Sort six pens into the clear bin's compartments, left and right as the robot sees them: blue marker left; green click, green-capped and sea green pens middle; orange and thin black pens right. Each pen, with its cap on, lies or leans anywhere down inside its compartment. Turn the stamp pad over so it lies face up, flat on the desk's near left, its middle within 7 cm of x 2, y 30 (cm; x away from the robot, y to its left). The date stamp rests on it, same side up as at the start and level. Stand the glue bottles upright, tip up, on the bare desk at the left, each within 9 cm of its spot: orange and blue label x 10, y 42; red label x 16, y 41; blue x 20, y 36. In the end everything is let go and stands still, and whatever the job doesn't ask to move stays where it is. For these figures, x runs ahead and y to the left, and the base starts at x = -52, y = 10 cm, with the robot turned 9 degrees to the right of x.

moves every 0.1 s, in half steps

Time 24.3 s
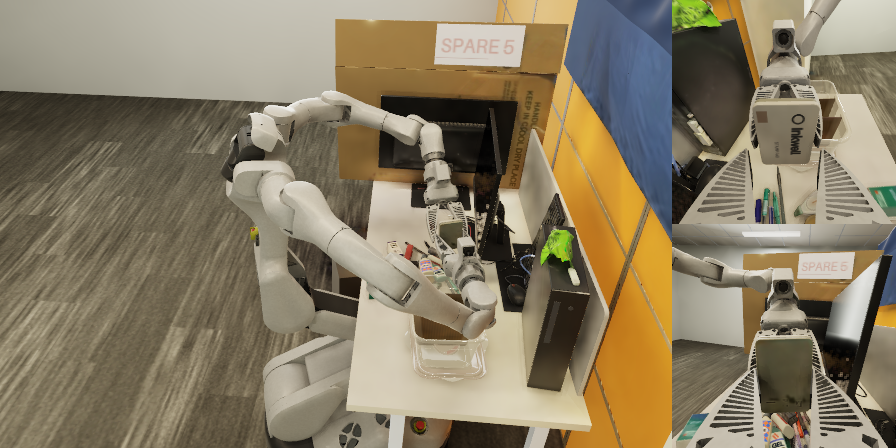C535 R582758606492506599599491509070e523714487 L582763608512559420401511493089e496690707 E500530

L501514496
L501514494
L502514492
L502516492
L501514496
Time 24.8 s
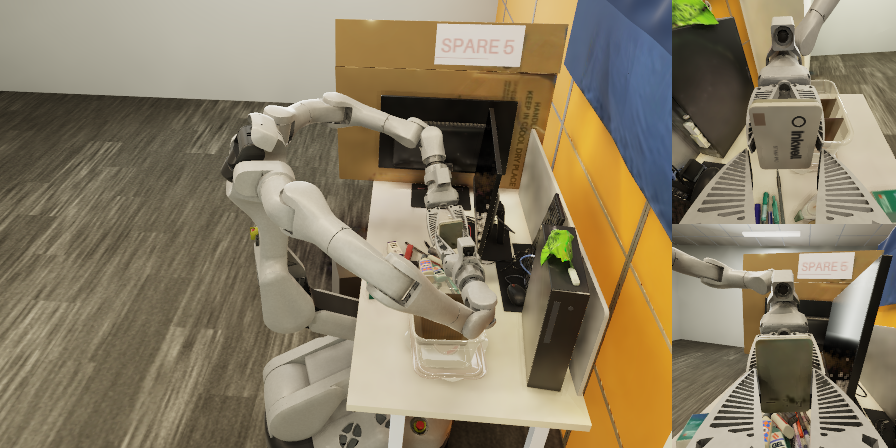C535 R582758606492506599599491509070e523714487 L583765605512559420401511493089e497691706 E500530

L500510502
L501508504
L501508504
L501508504
L501508504
L500506502
L500504502
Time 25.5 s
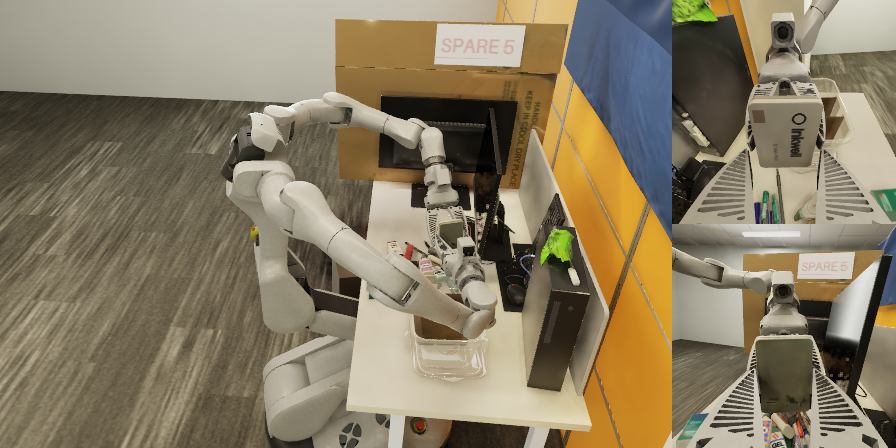C535 R582758606492506599599491509070e523714487 L583766606512559420401510493089e497691706 E500530

hold
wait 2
L500500500500500500492
L500500500500500500492
L500500500500500500484
L500500500500500500484
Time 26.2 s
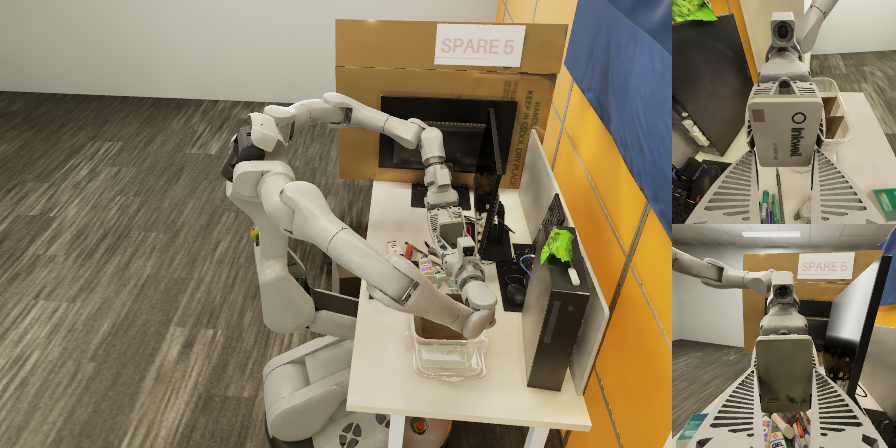C535 R582758606492506599599491509070e523714487 L583766606512559420401510493072e497691706 E500530

L500500500500500500484
L500500500500500500484
L500500500500500500492
L500500500500500500492
L500500500500500500492
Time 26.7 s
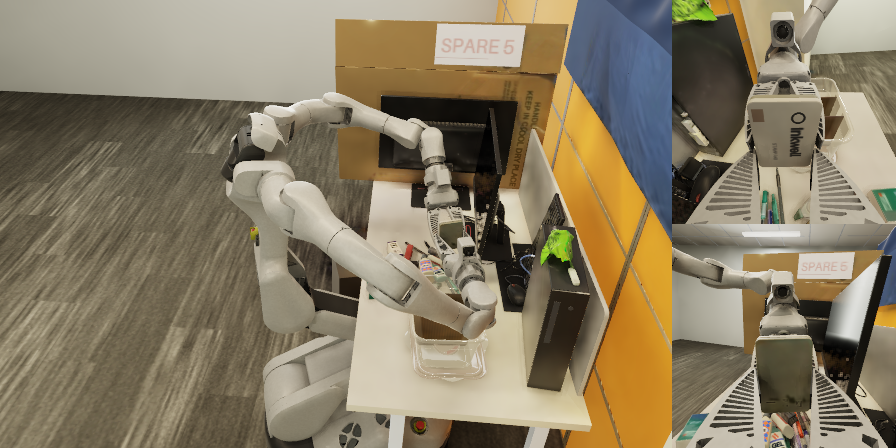C535 R582758606492506600599491508070e523714487 L583766606512559420401510493070e497691706 E500530

hold
hold
hold
R500500500500500500526
R500500500500500500526
R500500500500500500517
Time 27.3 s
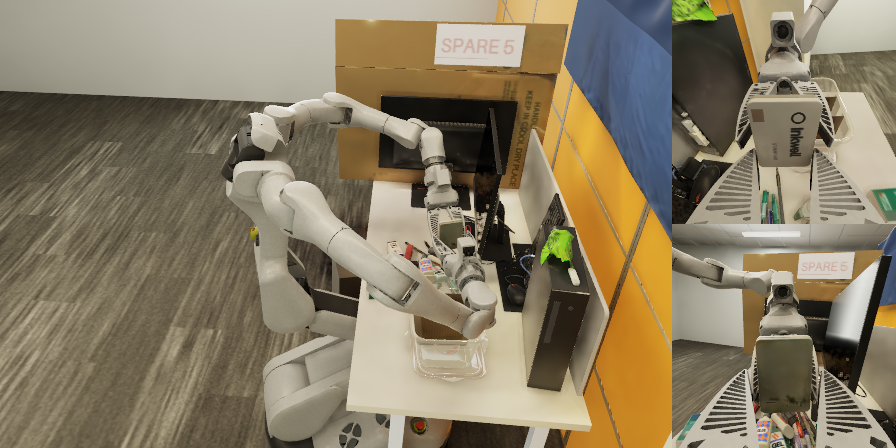C535 R582758606492506600599491508093e523714487 L583766606512559420401510493070e497691706 E500530

hold
hold
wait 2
R502498470498502500500
R505498440494502499500
R509498430494502499500
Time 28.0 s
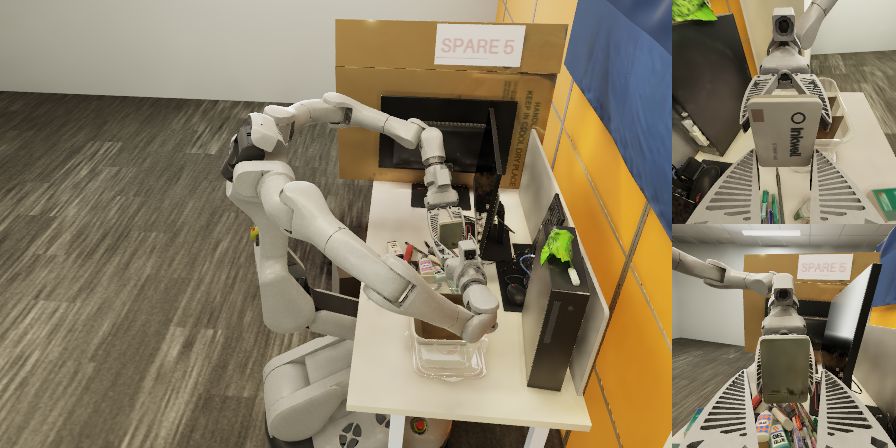C535 R582757599492507599599491508094e521712484 L583766606512559420401510493070e497690706 E500530

R512508443482502498500 L506480522504490509490
R516516454472504498500 L509460545510482519490
R516502471478504497500 L508458539509486514490
R517502479478504499500 L511452537509486514490
R512514480472504498500 L509448545510484521490
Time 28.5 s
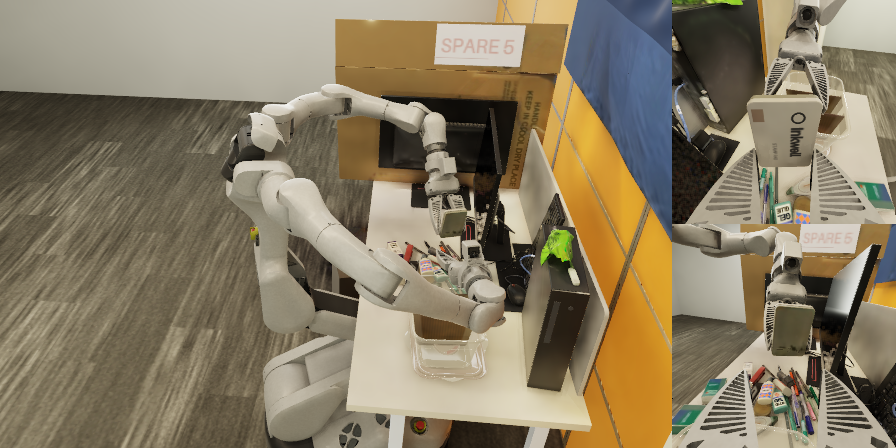C535 R584760590494528596599491509094e517705480 L584759616512568428402497481070e496683706 E500530

R514504484478504497500 L509454537507486516490
R514502484478504497500 L503466544514490513490
R510512480472504498500 L494472558519490514490
R512506484478504497500 L500476549516492510490
R514506484478506497500 L490496547520500504490
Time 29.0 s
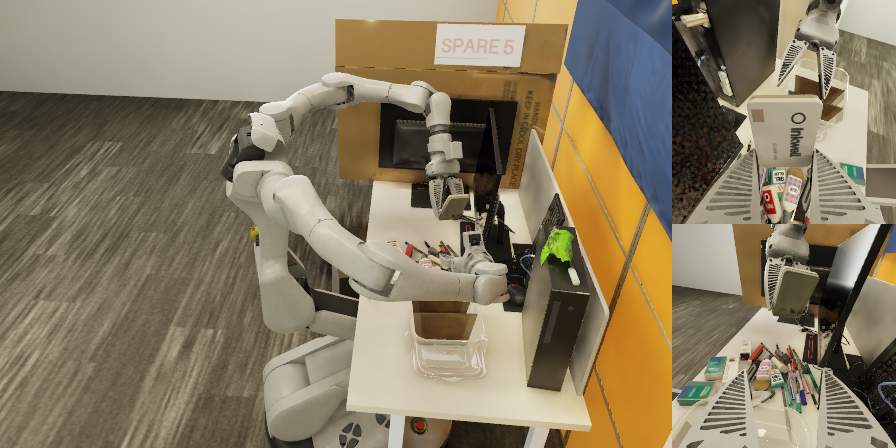C535 R586762587497547588599491508094e515698477 L583754628509579439405489471070e496673705 E500530

R510514482474506499500 L476518554526506503490
R512506484478504499500 L477514542522506503490
R512508484476504497500 L477518540523508499490
R510516482472504498500 L472528545525512497490
R510508484478502497500 L474522537521510498490e493472494
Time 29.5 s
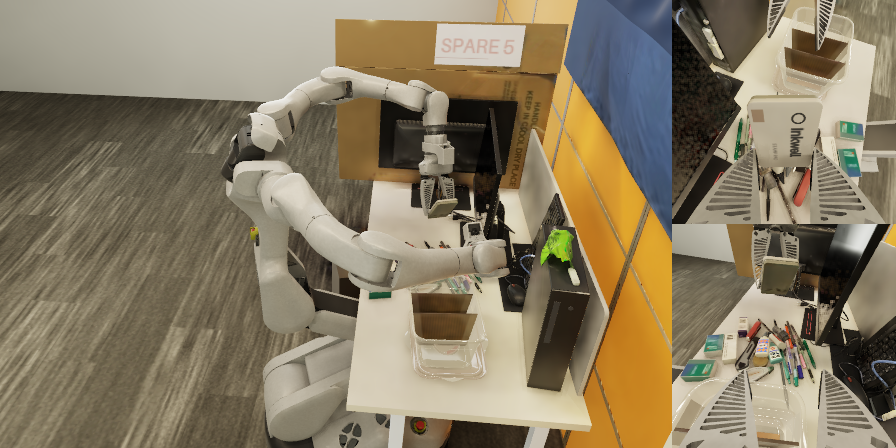C535 R588765583500564577599492507094e515692477 L577762641505590458403493475070e495669704 E500530

R510510484476502497500 L474524537520510500490e495468493
R510514482472504498500e518458512 L477520542523514497490
R510510484476504497500e518458512 L480518535521512496490
R515502485477502495500 L476522534521512498490
R514508483472502496500 L470532545525512499490
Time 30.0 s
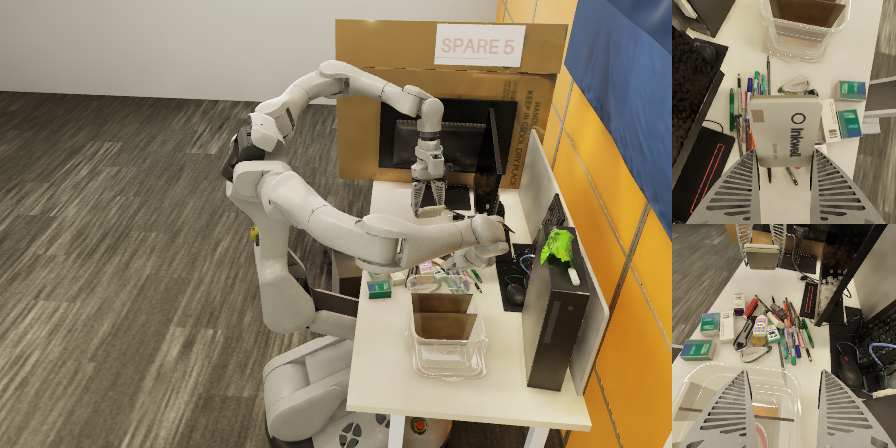C535 R590768580502579562599492507094e519684480 L570770653502597477401499484070e494664703 E500530

R510510484474502497500 L474526537521510498490e496474491
R510510482474504497500 L474524537523510499490e498470489
R511512478472504498500 L479518541525514497490
R510510482476502497500 L480522537521512498490
R508502491488502498500 L476526536521510498490
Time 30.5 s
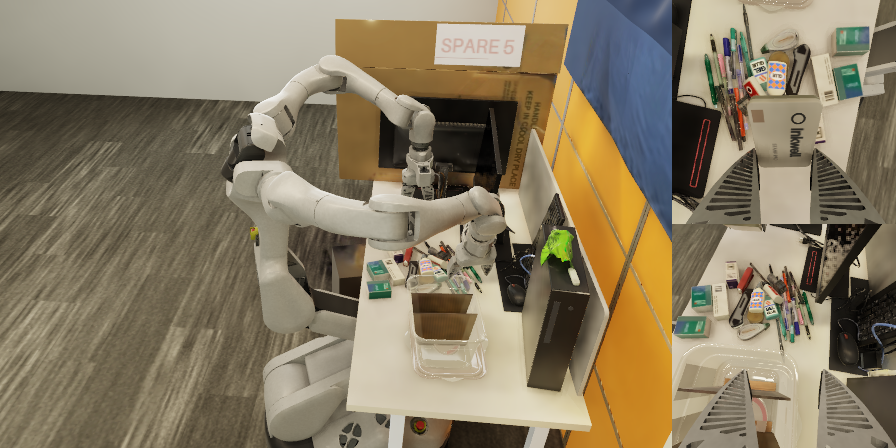C535 R591770576504589544599492507094e525677486 L563779664501600498400501494070e494660701 E500530

R505498497 L472532545525512497490e505478485
R504496499 L476526536521510498490e506474481
R504496499 L485516534521510496490
R504496499 L474528544527512498490
R502498498 L476526536523512499490
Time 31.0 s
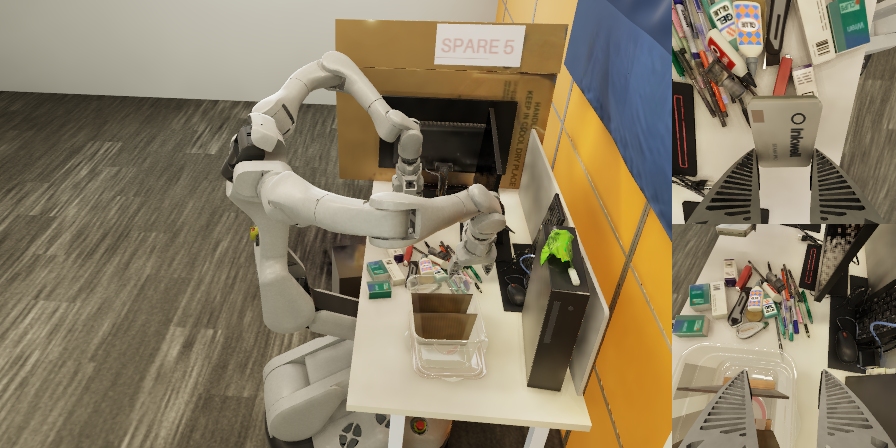C535 R592770576505590544599491506094e525676486 L556787676503598519400503503070e497658698 E500530

L476526534520510500490
L474532546525512499490
L476528538523510499490
L474530535522510501490
L470536545527512500490
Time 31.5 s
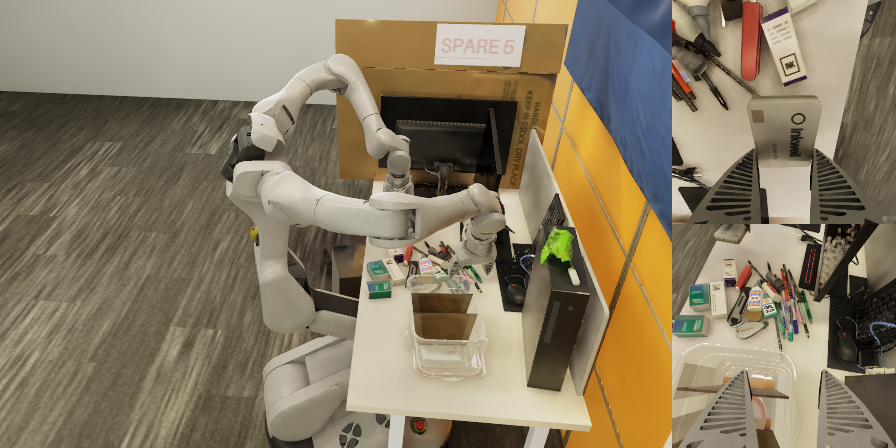C535 R592770576505590543599491506094e525676486 L550795688507592540401502513070e502659693 E500530

L474532535522510501490
L478536526516510499490
L482542525515508499490
L479542520512506502490e532530472
L487530512508504502490e524520474
